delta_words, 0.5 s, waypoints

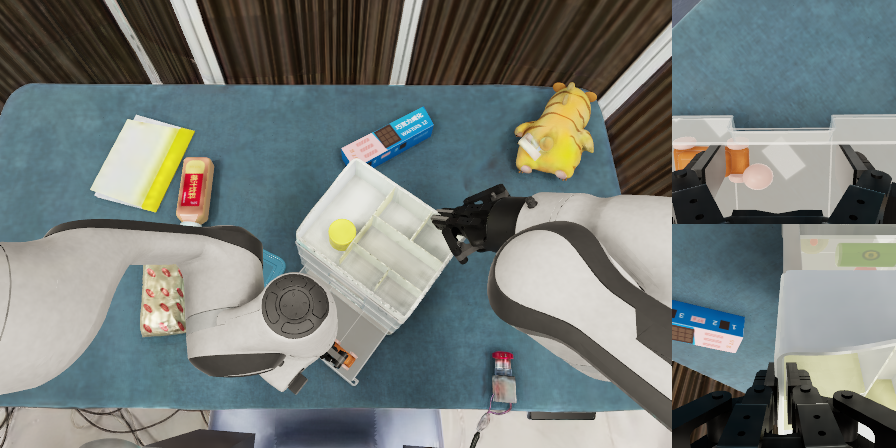R 157 603 233, -50 78 39, -61 0 -79, 5. L -46 786 77, 0 100 -1, -78 1 63, 66. Camera 845, -1 94 35, 100 1 0

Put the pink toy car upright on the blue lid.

R down 1 near 2 tipaway 0 close 5 L right 5 up 21 tipaway 1 ccw 1 open 1
